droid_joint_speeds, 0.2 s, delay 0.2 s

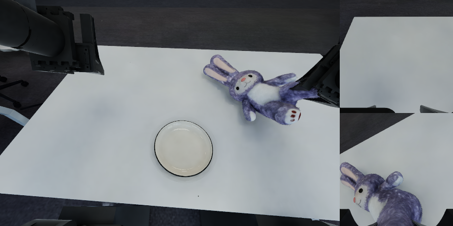R joints -13 68 54 -25 -1 21, 331 -307 168, 75 -15 -64, -42 -86 -29, 44. L joints -1 72 71 -41 0 1, 336 247 223, 74 0 -67, -2 -100 -1, 73. Camera 75 40 420, 58 1 -81, 1 -100 0

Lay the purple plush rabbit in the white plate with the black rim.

[0.17, -0.20, 0.03, -0.29, -0.11, -0.07, 1.00, 0.00, 0.00, 0.00, 0.00, 0.00, 0.00, 0.01]
